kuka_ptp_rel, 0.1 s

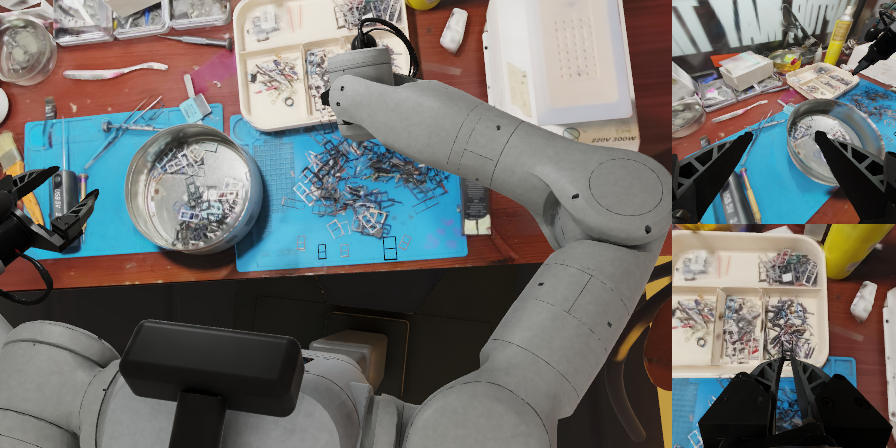R joints -21 -61 -4 -94 129 28 -64, 464 -33 67, 34 6 -94, 21 -98 1, 13. L joints 124 -80 -153 -121 2 30 -83, 252 400 176, 74 -31 -59, -38 -92 1, 82. Camera 135 -145 1019, 11 15 -98, 11 -98 -14

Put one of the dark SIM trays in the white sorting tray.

R: PTP_REL {A1 -0.08, A2 0.02, A3 0.08, A4 -0.11, A5 -0.03, A6 0.04, A7 -0.07}
R: GRIP(0.0)
